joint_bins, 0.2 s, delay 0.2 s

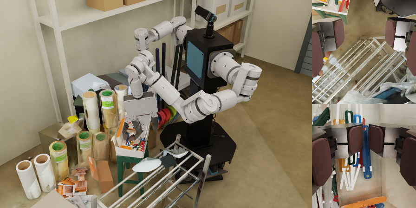R joints -10 114 -9 -54 57 76 20, 551 36 479, 47 0 -88, 78 -47 41, 18. L joints -12 68 144 62 75 130 48, 490 277 736, -21 -23 -95, -94 31 13, 73. Camera 882 1464 1756, -29 -77 -56, -94 35 0

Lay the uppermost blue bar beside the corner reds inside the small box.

138 113 145 107 137 140 125 72 128 128 128 128 128 128 128 181
